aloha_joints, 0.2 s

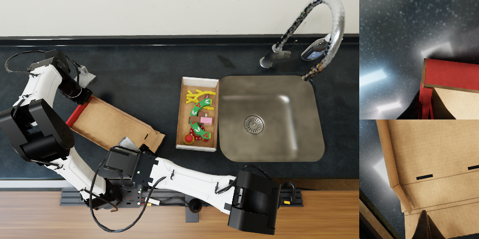R joints 75 108 79 -43 6 21, 131 153 80, 17 28 -94, 79 -61 -4, 0. L joints 21 123 94 -60 -3 49, 381 401 31, -2 5 -100, -48 -88 -3, 8. Camera 90 1 780, 26 1 -96, 0 -100 -1
[0.363, 2.153, 1.638, -1.046, -0.049, 0.856, 0.09, 1.302, 1.881, 1.386, -0.743, 0.100, 0.374, 0.00]

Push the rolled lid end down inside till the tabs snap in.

[0.366, 2.150, 1.639, -1.047, -0.024, 0.851, 0.00, 1.301, 1.859, 1.398, -0.737, 0.099, 0.373, 0.00]
